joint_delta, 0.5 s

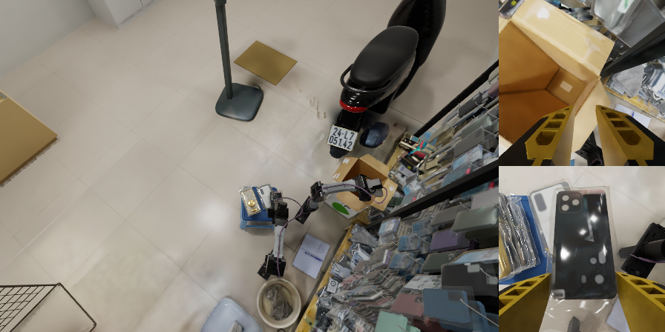R joints 117 75 60 -45 -5 -10, -157 53 173, -30 42 -86, 79 61 2, 80. L joints 41 82 99 -78 5 8, 249 429 305, 41 25 -88, 52 -85 1, 28. Camera -58 -395 1801, -25 34 -91, 80 60 0

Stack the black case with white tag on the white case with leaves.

R513613525614370357489 L500500500500500500501
